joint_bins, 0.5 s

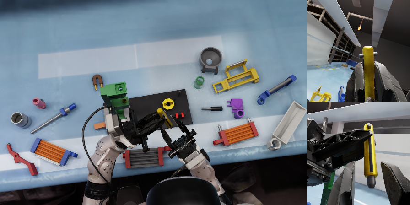R joints 8 -5 24 -11 -5 -40 7, 239 -13 215, 69 47 54, 47 -87 15, 32. L joints -11 19 -7 -20 -60 20 -46, 249 3 249, 28 -83 49, -92 -9 38, 13. Camera 86 37 952, 28 -3 -96, -10 -100 0

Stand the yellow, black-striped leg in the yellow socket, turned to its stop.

127 128 128 129 129 128 127 0 128 128 128 128 128 128 128 0
